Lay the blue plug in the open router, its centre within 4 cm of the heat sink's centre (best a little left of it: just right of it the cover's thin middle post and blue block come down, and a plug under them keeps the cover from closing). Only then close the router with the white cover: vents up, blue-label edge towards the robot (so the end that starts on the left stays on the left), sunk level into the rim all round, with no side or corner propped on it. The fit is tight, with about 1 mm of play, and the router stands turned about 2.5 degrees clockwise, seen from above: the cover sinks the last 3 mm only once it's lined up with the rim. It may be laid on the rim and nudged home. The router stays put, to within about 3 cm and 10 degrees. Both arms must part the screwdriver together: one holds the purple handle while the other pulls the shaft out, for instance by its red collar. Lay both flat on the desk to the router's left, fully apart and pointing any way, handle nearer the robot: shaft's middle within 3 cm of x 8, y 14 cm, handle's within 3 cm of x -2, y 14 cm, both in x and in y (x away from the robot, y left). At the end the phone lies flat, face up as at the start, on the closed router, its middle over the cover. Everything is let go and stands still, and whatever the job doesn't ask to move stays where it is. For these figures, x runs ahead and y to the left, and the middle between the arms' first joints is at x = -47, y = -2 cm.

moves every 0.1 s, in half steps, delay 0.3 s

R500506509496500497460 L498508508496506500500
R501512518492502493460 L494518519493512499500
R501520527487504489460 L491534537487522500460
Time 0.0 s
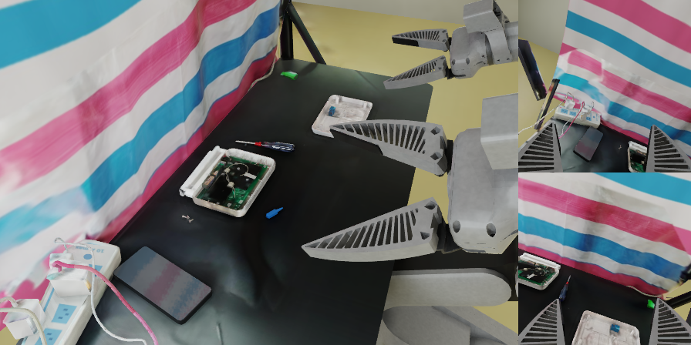C538 R569611484415535539528468591119e726564450 L516574344416536540527463589119e641594287

R498522533484504488460 L486544549482530501460e451494468
R498526542480504488460e464566508 L482556562478540501460e436476449
R497530549478504485479e447574529 L483570573472548499460
R499538564473508480494 L484576575473552496461
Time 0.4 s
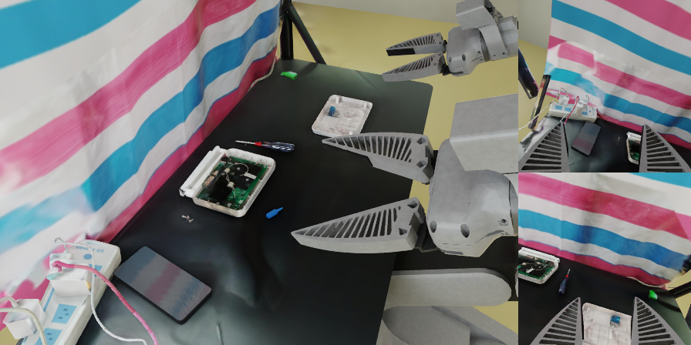C538 R570615488418543537527473592054e723568451 L514580349421539547536469588087e634594284

R496540568471508480500 L483576578475554495485e396430434
R492536577472508479500 L482578576475556495500e384418442
R493536579472506479500e417494620 L480572577477556496500
R492532582472506479500e432456621 L480568572480556497500
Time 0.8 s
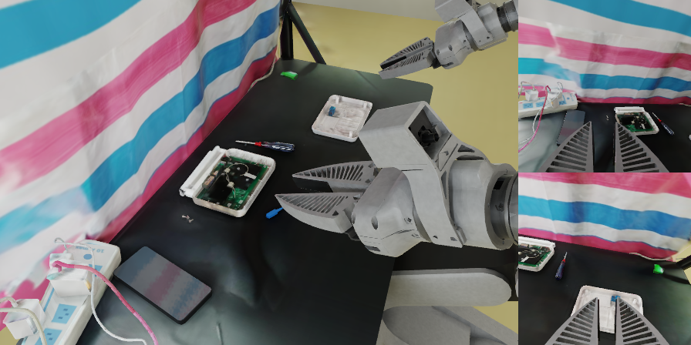C538 R570624496426561529528489595021e712581459 L510594364440549563564482575026e618586273

R497540579472506474500 L478566564482554496500e364358485
R499536573476506477500 L475560555486550499500e367366511
R499532564478506480500 L468554545486548503500
R497526549480504484500e456434561 L467542543488546507500
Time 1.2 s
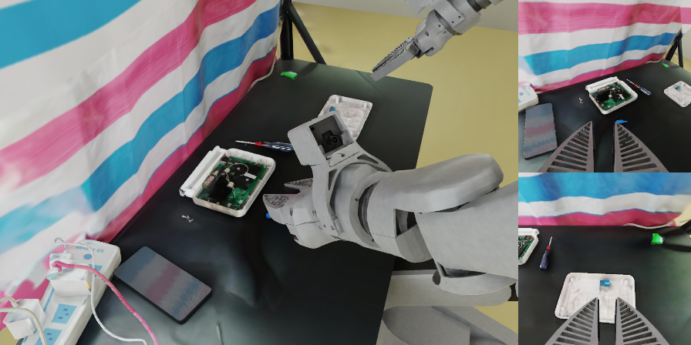C538 R570633510438577516533506594021e697581480 L508611381471561574588487546025e594567266

R497520545483502486500e460434552 L452524537491546512500e390494562
R499520532487502489500 L449518544492550514500e394550573
R500514525489504492500 L455518563493558513500e387562593
R496502514494502497500 L460516577495562516500e383544611
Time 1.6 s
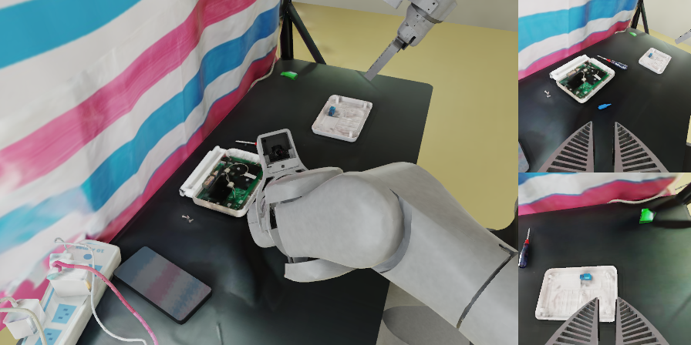C538 R570640521450586505538517591021e686570495 L508627390498568573598486516025e569549272

R497498506 L458512578496562518500e391520618
R496498497 L460510569496556518500
L468518558493552517500
L479528554491552516500
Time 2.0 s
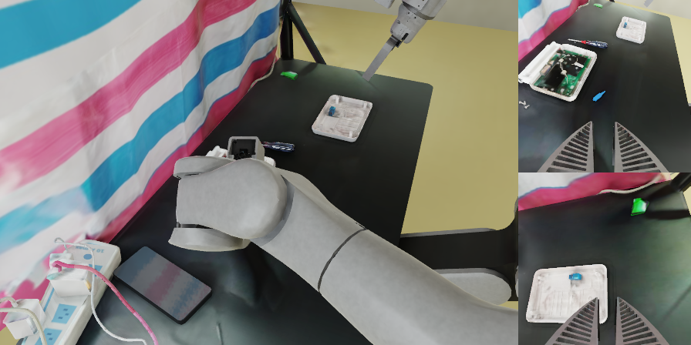C538 R570642526454589500540521589021e681564499 L504638397520575563597491479025e550557288

L463512550492550518500e429412650
L461500549496542518500
L461494546496536518500
L482500535497526511500
